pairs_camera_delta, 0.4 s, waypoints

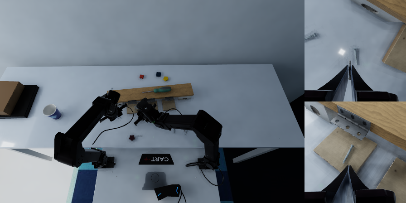R -82 59 1012, -58 -20 79, 70 -62 35, 1. L -210 87 972, 3 30 95, 84 -53 14, 4. Camera 933, -1 -49 -87

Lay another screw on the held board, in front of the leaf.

R: grip=+1 | L: position x=+52 y=-31 z=+14 rotation rx=+2.8 ry=+13.1 rz=+11.4 grip=-3
